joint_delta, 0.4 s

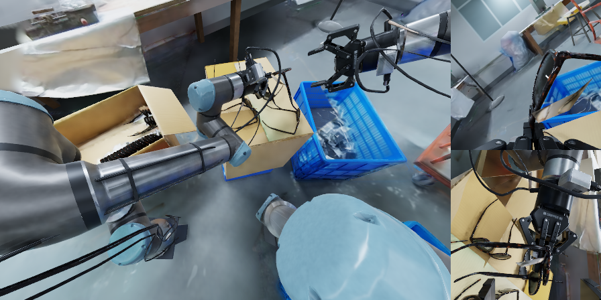R joints 50 -103 91 -60 -37 -12, 480 -254 837, 37 73 -57, 41 42 81, 87. L joints 39 -78 110 -197 -88 -142, 553 -156 765, 63 -74 -25, -70 -39 -60, 6. Camera 69 -3 1108, 45 1 -89, 1 -100 0

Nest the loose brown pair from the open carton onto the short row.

R505519486525531524500 L500500500500500500494
